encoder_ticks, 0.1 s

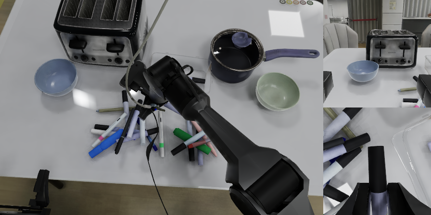R joints 39 125 -116 -6 66 -14, 410 8 105, 25 10 -96, 82 -55 16, 15. L joints -2 2 0 2 4 -3, 181 284 193, 100 -3 4, -2 -100 -5, 88. Camera 111 -14 692, 42 1 -91, 3 -100 0
2490,3468,725,1983,2801,1885,15,2024,2066,2048,2065,2096,2010,88

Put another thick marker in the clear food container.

2493,3458,722,1984,2804,1886,0,2024,2066,2048,2065,2096,2010,88
